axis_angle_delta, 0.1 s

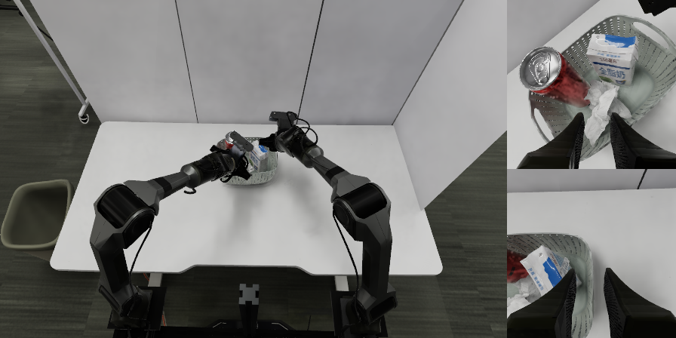R 486 -81 152, 59 11 -80, 7 -99 -8, 25. L 414 53 142, 60 -16 -79, -55 -80 -25, 24. Camera -146 -15 959, 55 1 -84, 3 -100 1

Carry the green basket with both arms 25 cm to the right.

right position: -0.1 0.1 -0.5; rotation: -0.18 0.98 0.05 0.7; gripper: 2.4
left position: 0.2 1.6 0.8; rotation: -0.25 -0.09 0.97 13.0
